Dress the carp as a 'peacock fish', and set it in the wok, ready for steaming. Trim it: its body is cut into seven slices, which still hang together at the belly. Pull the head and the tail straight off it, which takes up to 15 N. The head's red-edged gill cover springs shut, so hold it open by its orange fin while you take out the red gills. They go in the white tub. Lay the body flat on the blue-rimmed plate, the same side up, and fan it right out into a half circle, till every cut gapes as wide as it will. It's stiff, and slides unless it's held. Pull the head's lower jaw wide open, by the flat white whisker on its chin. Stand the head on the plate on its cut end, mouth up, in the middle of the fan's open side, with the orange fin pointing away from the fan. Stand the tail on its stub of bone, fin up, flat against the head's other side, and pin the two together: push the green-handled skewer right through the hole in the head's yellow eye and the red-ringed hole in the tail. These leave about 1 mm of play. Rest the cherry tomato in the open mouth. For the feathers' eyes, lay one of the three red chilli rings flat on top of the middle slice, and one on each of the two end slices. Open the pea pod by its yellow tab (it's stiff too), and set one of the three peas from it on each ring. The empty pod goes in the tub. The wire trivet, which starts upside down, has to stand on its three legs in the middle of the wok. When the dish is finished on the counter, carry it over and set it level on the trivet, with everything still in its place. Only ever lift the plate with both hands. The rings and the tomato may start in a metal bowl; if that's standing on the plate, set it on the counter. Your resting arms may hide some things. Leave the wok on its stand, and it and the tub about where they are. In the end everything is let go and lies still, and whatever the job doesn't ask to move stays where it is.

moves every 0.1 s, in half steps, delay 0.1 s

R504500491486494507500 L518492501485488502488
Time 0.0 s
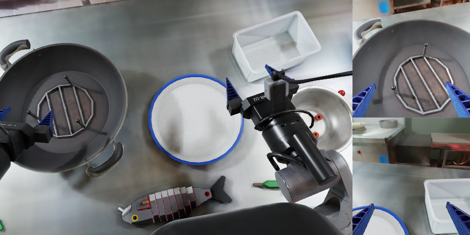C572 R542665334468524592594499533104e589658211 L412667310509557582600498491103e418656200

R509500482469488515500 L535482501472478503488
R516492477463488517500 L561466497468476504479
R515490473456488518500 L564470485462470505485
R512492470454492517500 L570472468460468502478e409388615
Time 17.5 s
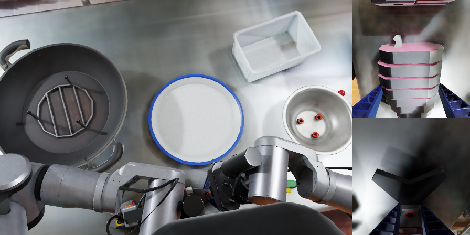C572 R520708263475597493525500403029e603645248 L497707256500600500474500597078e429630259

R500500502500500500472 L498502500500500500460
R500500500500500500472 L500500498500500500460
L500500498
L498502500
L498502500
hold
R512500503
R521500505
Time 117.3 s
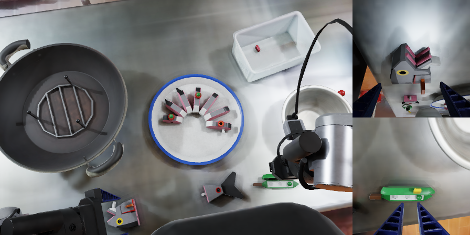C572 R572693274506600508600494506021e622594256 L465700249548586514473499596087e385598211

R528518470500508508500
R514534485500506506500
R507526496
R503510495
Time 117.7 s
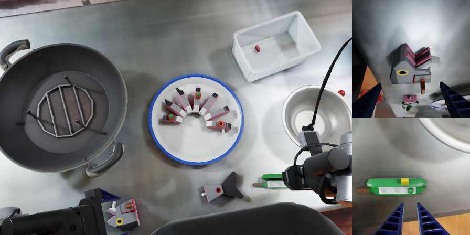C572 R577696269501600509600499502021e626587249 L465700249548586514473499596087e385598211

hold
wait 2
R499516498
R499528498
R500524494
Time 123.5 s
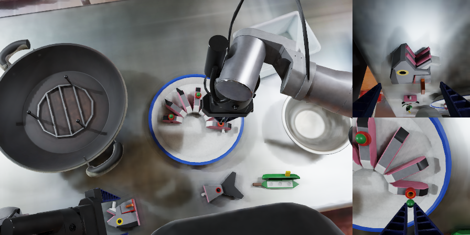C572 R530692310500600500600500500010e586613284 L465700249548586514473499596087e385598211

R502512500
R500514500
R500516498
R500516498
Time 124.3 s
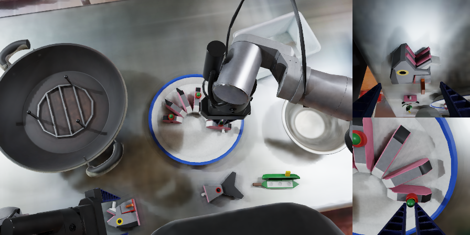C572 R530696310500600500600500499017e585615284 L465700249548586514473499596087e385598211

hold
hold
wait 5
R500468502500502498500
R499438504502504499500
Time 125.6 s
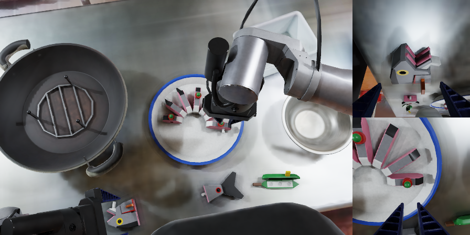C572 R531686306503600502599497485021e588611284 L465700249548586514473499596087e385598211

R530538425496542493500
R532546417496548491500
R527538420497550489500e520512487
R521526425499552487500e510506492
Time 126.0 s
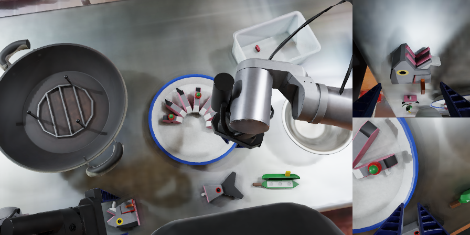C572 R537693292509600498587491452021e594614281 L465700249548586514473499596087e385598211

R516512436506550483505
R517504440509548480505
R512500445512544478500
R512498452513544474500
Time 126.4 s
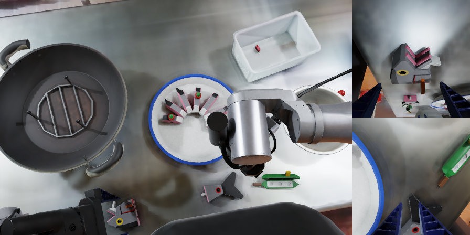C572 R542696278523597498557485419025e591616281 L465700249548586514473499596087e385598211

R512498460515542473500e444496527
R512500468520540472500e435490529
R519506476521536468500
R520512478521534466500
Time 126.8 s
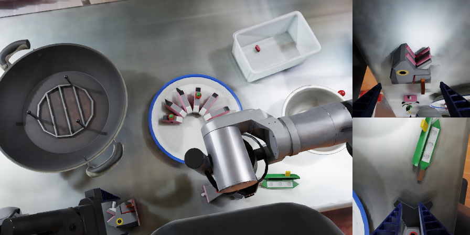C572 R544696272539592500529488405025e582618284 L465700249548586514473499596087e385598211

R519514488519532468500
R516516494516526471500e437494513
R514512502514518479500
R510508501510512486500
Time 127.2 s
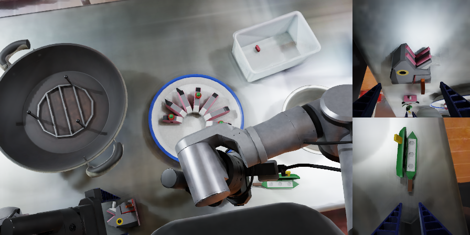C572 R548699269558582500505497400025e570620286 L465700249548586514473499596087e385598211

R506502500504506493500e480488505
Re486484507
R499500504
hold
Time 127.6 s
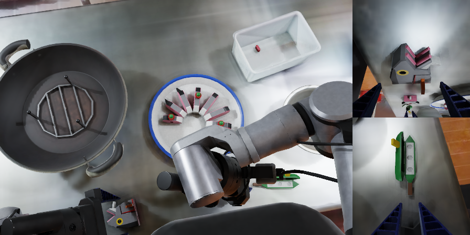C572 R549699269561579500501500400025e567619287 L465700249548586514473499596087e385598211

hold
hold
R508512500
R516524500502502499500
R523526500
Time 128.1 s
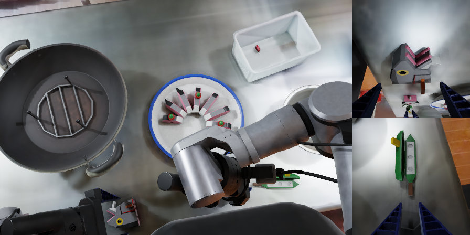C572 R550701269561579501501500400025e567619287 L465700249548586514473499596087e385598211

R515516500e493472511
R512512501e486462513
R512510509
R512512501
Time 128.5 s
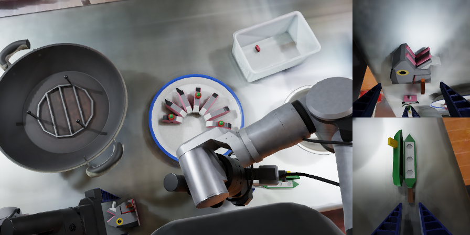C572 R553705269562579501500501400025e566616288 L465700249548586514473499596087e385598211

R510512501e497486505
R512512501e495484505
R511510505
R508510502
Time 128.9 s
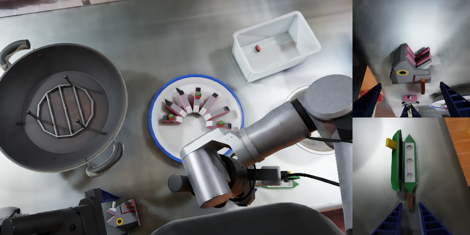C572 R555707269562579501500501400025e565614288 L465700249548586514473499596087e385598211

R504504499500502500474
R502502499500500500474
R502500500500500500487
R502500500500500500493
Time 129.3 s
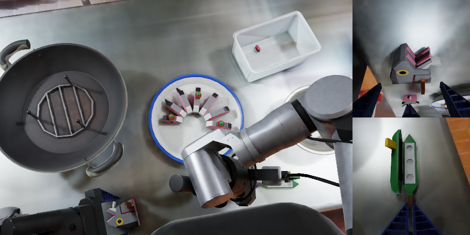C572 R555708269562578501500501400007e566614289 L465700249548586514473499596087e385598211

R500500500500500500493
R500500500500500500493
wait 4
R500464500495498503493
R500430498493494504493
R498412522490484508493
R499412537484476513493
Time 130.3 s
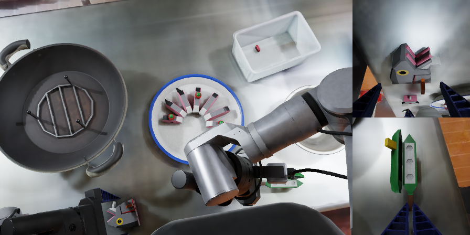C572 R555699269560580499504496400007e570608289 L465700249548586514473499596087e385598211

R503414569488476514493e552400499
R504420588490474514493e552402491
R505430611494474515493
R504438621494476515493
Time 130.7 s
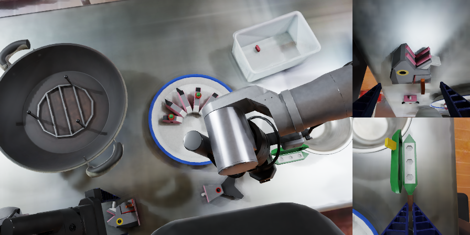C572 R556683283553585502524487404007e579591289 L465700249548586514473499596087e385598211

R505450627498478514493
R506458630500480515493
R507468632501480513493
R507472636501480513493
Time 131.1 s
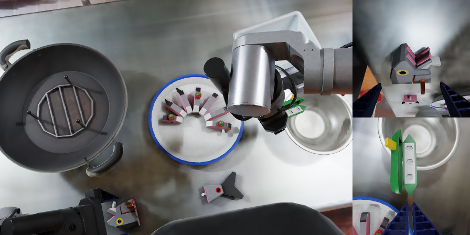C572 R558673309543590508543487411007e587584286 L465700249548586514473499596087e385598211

R505480635502478515493
R505486635502476515493
R503502625500476515493
R503510616500478515493
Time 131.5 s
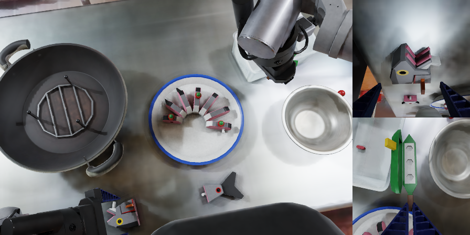C572 R559670336532594515561492421007e585585286 L465700249548586514473499596087e385598211

R503524592500480515493
R502534573498482514493
R499554543497482512493
R498568524498486510493
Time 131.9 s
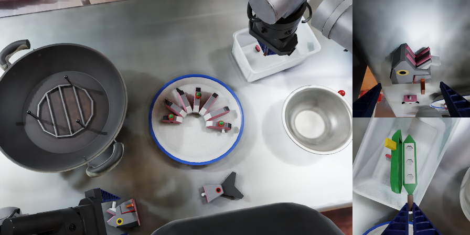C572 R560676354520596519574498433007e580592289 L465700249548586514473499596087e385598211

R501574504499492506493
R499572498e494550499
R497560497e490544499
R491550496
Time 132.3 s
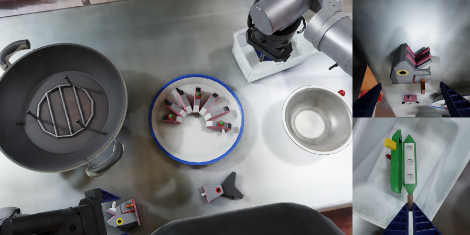C572 R561690355516597519577500436007e578600289 L465700249548586514473499596087e385598211

R496522501500500500514
R498506501500500500513
R496500501500500500510
R496500501
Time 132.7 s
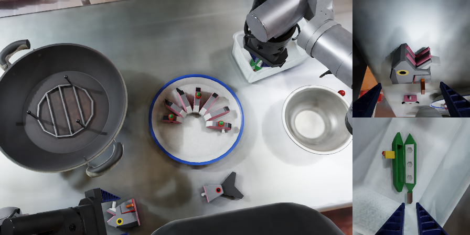C572 R560694355516597519577500436018e577604289 L465700249548586514473499596087e385598211

R496500501
hold
hold
hold
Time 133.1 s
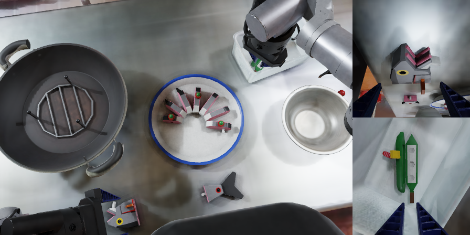C572 R560694355516597519577500436019e576604289 L465700249548586514473499596087e385598211

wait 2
L508512502
L513522505
L513524505498498501500
L507514504
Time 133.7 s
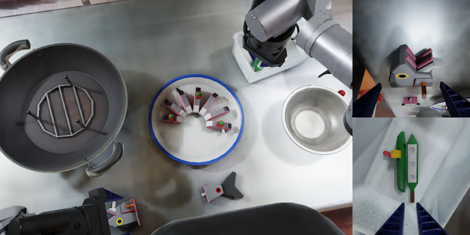C572 R560694355516597519577500436019e576604289 L467703249548587514473500596087e385601212

L505510503
L505512503
L505514503
L505512503
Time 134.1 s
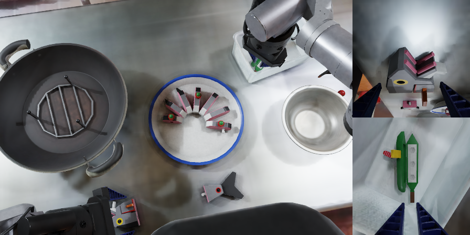C572 R560694355516597519577500436019e576604289 L468705250548587514472500596087e386605213

L503510503
L505510503
L503510503
L502506500500498500460
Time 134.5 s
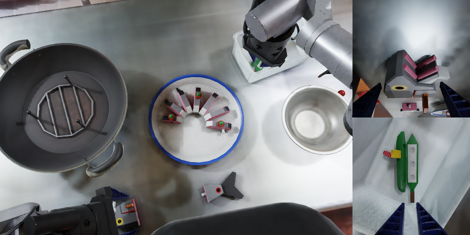C572 R560694355516597519577500436019e576604289 L469707250548587514472500596087e386608214

L500504500500498500460
L500500500500500500460
L500500500500500500460
L500500500500500500460
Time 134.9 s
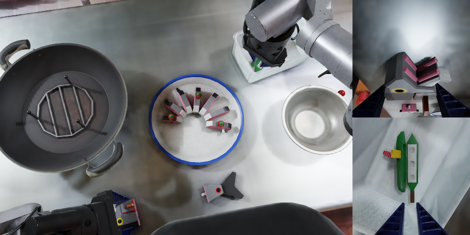C572 R560694355516597519577500436019e576604289 L470708251548587514472500596069e386609214

L500500500500500500460
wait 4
L500470500501504502490
L500440500503510503490
L504438507511524507490
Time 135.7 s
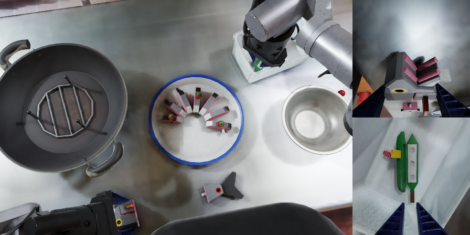C572 R560694355516597519577500436019e576604289 L470702250547587513475499597069e386606215

L506456510514534512490
L511464515516542517490
L513466522520546518490
L522468528522548518490
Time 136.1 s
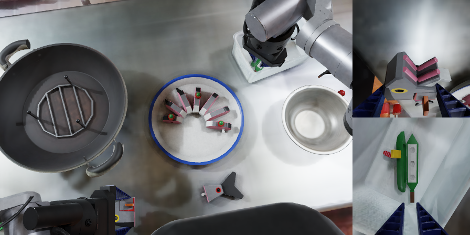C572 R560694355516597519577500436019e576604289 L470696252541591510499489599069e387601219

L525472533524548519490
L529476538525550517490e523530555
L531480541524548519490e528534559
L536482546526546519490
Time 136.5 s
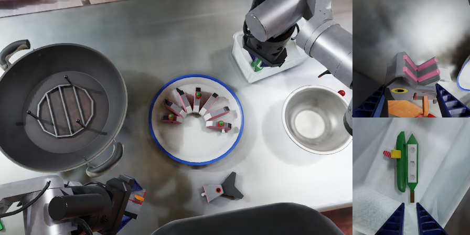C572 R560694355516597519577500436019e576604289 L475691258532594512536476590069e391605230

L540484552529546518490
L542488554530544518490
L543492557530544518490
L549492558532544519490
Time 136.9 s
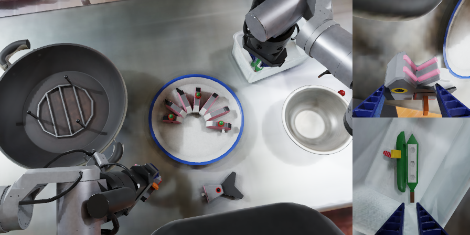C572 R560694355516597519577500436019e576604289 L483688268525594522566466567069e400610244

L552494563534540519490
L556494562536538520490e571528555
L556494564538536520490e571528547
L558494562540534521490
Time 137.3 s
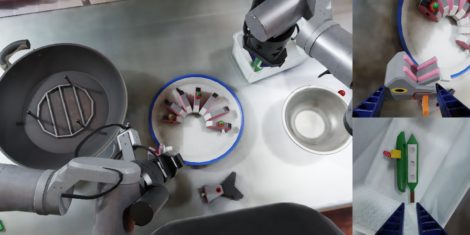C572 R560694355516597519577500436019e576604289 L496687283521588542588464531069e415615257

L558492562542530521490
L555496559544526524490
L551498559545522524490
L540512552545518526490e579534514
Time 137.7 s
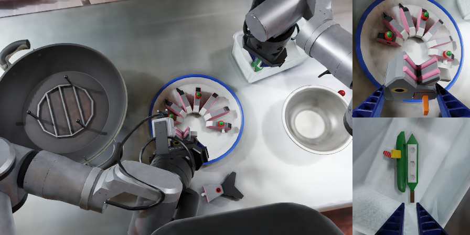C572 R560694355516597519577500436019e576604289 L506685294519576562596472505069e429619264

L533522548544514528490e577542505
L519538530537508526490
L510544519533506525490
L500540508526504521490
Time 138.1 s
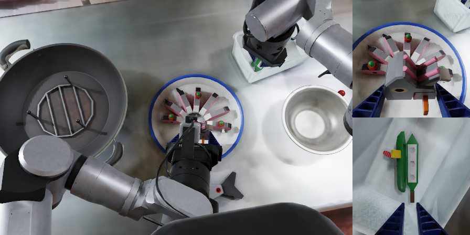C572 R560694355516597519577500436019e576604289 L513690303513558581599491490069e444626265

L499530504517502515490e522546477
L497514503509500506490e503534480
L496508499
hold
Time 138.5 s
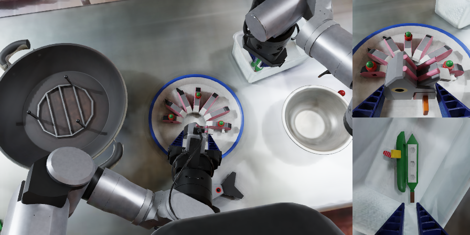C572 R560694355516597519577500436019e576604289 L513695304510550586599501488069e449633262

hold
hold
L502512509
L505522514
L503526513
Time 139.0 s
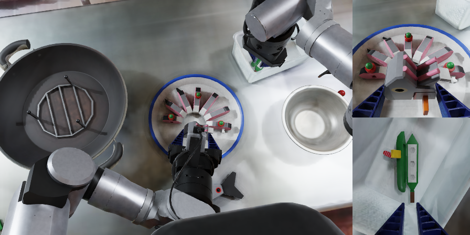C572 R560694355516597519577500436019e576604289 L513697305510550586599500489069e449634261

L502522509e489532477
L500518506e486536474
L497518503
L497512505
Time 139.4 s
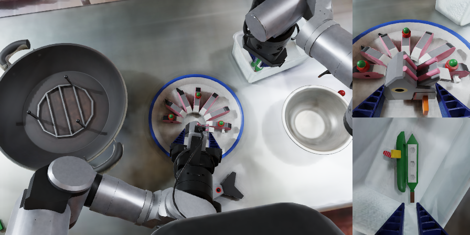C572 R560694355516597519577500436019e576604289 L513700306510550586599500489069e448639258

L499512504
L500514500e495522480
L500514498e493526478
L499512498
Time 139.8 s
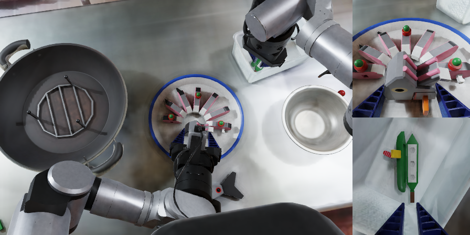C572 R560694355516597519577500436019e576604289 L514702307510549586599500488069e448640257

L497504503
hold
hold
hold
R499466498 L498502500500498500522
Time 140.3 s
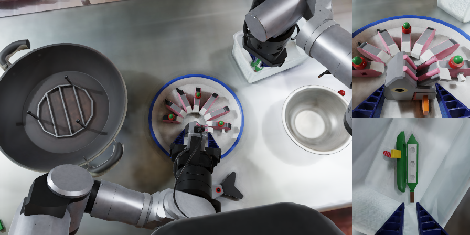C572 R560694355516597519577500436019e577603289 L514703307510549586599500489069e447642255

R497434495 L498502500500498500522
R498418501501498502500 L497492479487500503519
R496426499 L497480456475500502500
R496428491498488514500 L500456467473500499500e480488507
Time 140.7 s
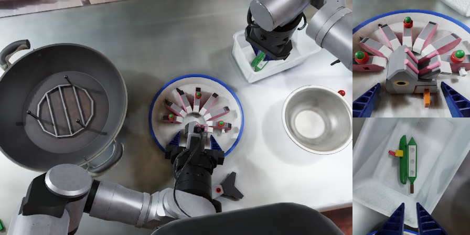C572 R559682354515597518577500437019e580597289 L513703304508555583599501489089e446641256

R492426483495478526500 L503448482475500502500e485484511
R499442463494474530500 L504444493477508502500
R490464442495470534500 L503444495480520507500
R491486421494468538500 L490464491485530509492
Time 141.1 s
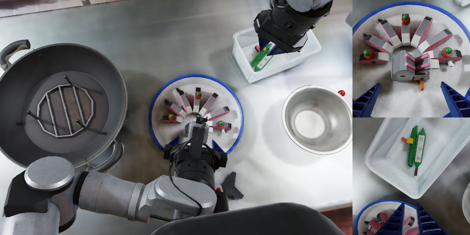C572 R557669349494599516586513450019e592592284 L512694299509571570599502484089e442636259

R490494411494466540500e589518444 L481486485490536508492
R489500404492464539505e576524443 L465514475489542512488
R488500402492466541505 L462526470487548511492
R489498404492466541505 L464530462487546511488
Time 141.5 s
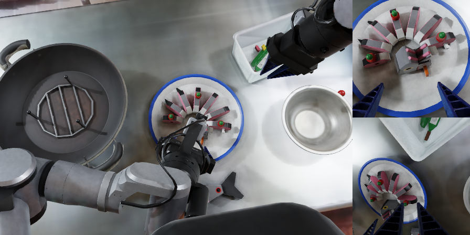C572 R553667328459591503588541475023e609594273 L507694295525579556588507452076e428627260

R493498405492466539500 L472526458489542512491
R494494410492466539500 L495514447489540510487e472478495
R496492410492466539500 L508500446489538510492e487480501
R495486416493468537500 L538482433487542509488
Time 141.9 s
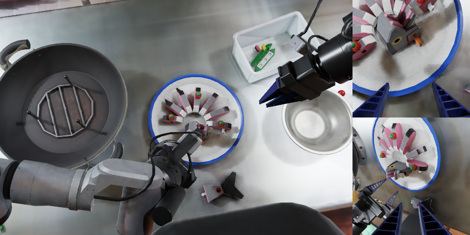C572 R550666311437577487578562493025e616597266 L504697286532585543571508430062e421620259

R496484418491468537500 L558472426487546511492
R496484429492472533500 L575478426487546509495
R493488438493476529500 L575490433489540510500
R495490455496482522500e499530496 L560510451489534510500e569510522
